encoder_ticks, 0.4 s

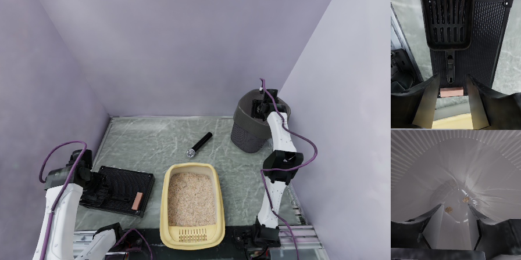R joints -8 132 136 -47 0 -1, 584 -393 209, 73 -10 -67, -14 -99 0, 43. L joints 16 61 63 -77 -19 -64, 173 380 186, 16 38 -91, 98 -17 10, 45. Camera -50 -2 858, 63 -4 -78, -3 -100 3
1954,3549,3600,1510,2050,2041,43,2225,2742,2770,1173,1832,1325,45

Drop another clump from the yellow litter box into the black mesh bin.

1960,3447,3561,1605,2053,2044,43,2225,2742,2770,1173,1832,1325,45
